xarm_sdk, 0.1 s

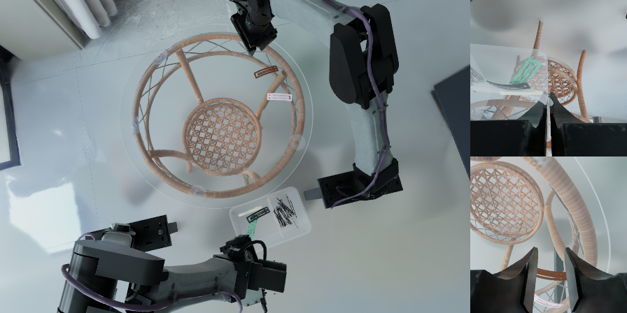R 435 -130 29, 23 10 -97, 30 -95 -2, 32. L -71 30 -32, 2 -13 -99, -11 98 -14, 2. Camera 9 27 784, 18 -4 -98, -23 -97 0
right.set_servo_cartesian([434.7, -129.5, 29.3, -178.6, -14.3, 17.4])
right.set_gripper_position(308)
left.set_servo_cartesian([-71.0, 29.8, -31.7, -172.2, 0.3, -173.4])
left.set_gripper_position(19)

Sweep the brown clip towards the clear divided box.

right.set_servo_cartesian([424.3, -133.7, 30.8, -180.3, -15.8, 16.2])
right.set_gripper_position(301)
left.set_servo_cartesian([-70.9, 29.9, -31.8, -172.2, 0.3, -173.4])
left.set_gripper_position(0)
